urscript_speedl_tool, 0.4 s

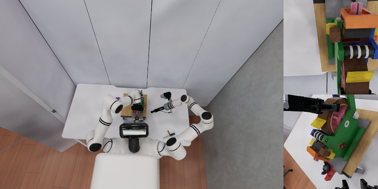R 105 1216 509, -66 75 4, 67 56 49, 28. L -25 1176 642, 4 85 53, -100 0 7, 40. Camera 1465, 0 88 48, 100 0 0

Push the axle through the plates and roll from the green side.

speedl(in_tool([0.000, 0.000, 0.000, 0.00, 0.00, 0.00]), a=5) # right
rq_move(121) # right
speedl(in_tool([0.015, 0.002, 0.025, 0.00, 0.00, 0.00]), a=5) # left
rq_move(255) # left
